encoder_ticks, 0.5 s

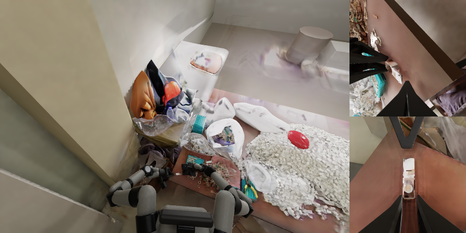R joints -11 39 -39 -104 -9 10 -62, 372 -4 16, -13 69 -71, 98 18 0, 18. L joints -17 52 -47 -95 -78 -41 7, 353 80 21, 13 -81 -57, -9 57 -82, 0. Camera -72 33 1257, 63 4 -77, 6 -100 0
1926,2495,1600,860,1945,2156,1346,18,1856,2638,1514,971,1160,1577,2132,0

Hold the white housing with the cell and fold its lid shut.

1926,2492,1600,861,1943,2156,1346,7,1892,2609,1557,947,1164,1572,2075,0
